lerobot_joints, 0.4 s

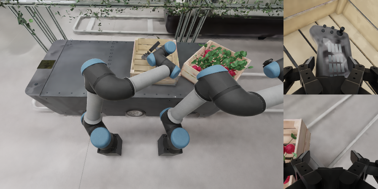R joints -253 -72 75 -123 -75 -24, 405 -884 236, 39 -39 -84, -70 -71 1, 85. L joints -231 -66 81 -113 -54 -99, 643 -99 107, 53 29 -80, 71 -67 22, 68. Camera -151 9 832, 51 -2 -86, 0 -100 2
{"right_j1.pos": -252.7, "right_j2.pos": -72.3, "right_j3.pos": 74.9, "right_j4.pos": -122.6, "right_j5.pos": -75.1, "right_j6.pos": -24.4, "right_grip.pos": 100, "left_j1.pos": -230.8, "left_j2.pos": -66.3, "left_j3.pos": 81.1, "left_j4.pos": -112.6, "left_j5.pos": -53.8, "left_j6.pos": -99.2, "left_grip.pos": 80}

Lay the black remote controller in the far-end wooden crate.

{"right_j1.pos": -252.7, "right_j2.pos": -72.3, "right_j3.pos": 74.9, "right_j4.pos": -122.6, "right_j5.pos": -75.1, "right_j6.pos": -24.4, "right_grip.pos": 100, "left_j1.pos": -230.9, "left_j2.pos": -65.1, "left_j3.pos": 83.5, "left_j4.pos": -116.1, "left_j5.pos": -53.9, "left_j6.pos": -99.3, "left_grip.pos": 33}
